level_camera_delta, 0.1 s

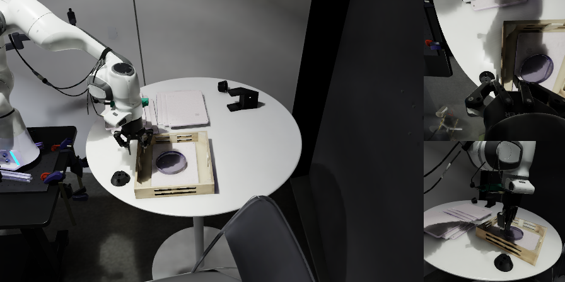R -278 910 1014, -1 100 1, 100 1 9, 44. Camera 1006, 0 65 76, 100 0 0

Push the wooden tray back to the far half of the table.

R498502500499500499500
